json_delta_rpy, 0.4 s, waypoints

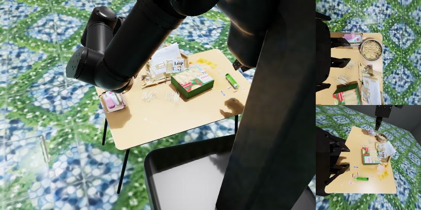R 243 -139 159, 29 50 -81, 17 -87 -47, 41. L 397 245 115, 18 0 -98, -3 -100 0, 41. Camera -457 447 835, 66 -25 -71, -36 -93 0

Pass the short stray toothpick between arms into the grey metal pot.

{"right": {"position": {"x": -0.1, "y": 0.3, "z": 0.0}, "rotation": {"roll": 0.1, "pitch": 0.1, "yaw": -0.1}, "grip": 0.40}, "left": {"position": {"x": -9.3, "y": -0.8, "z": 1.9}, "rotation": {"roll": -0.3, "pitch": 0.6, "yaw": 1.5}, "grip": 0.40}}
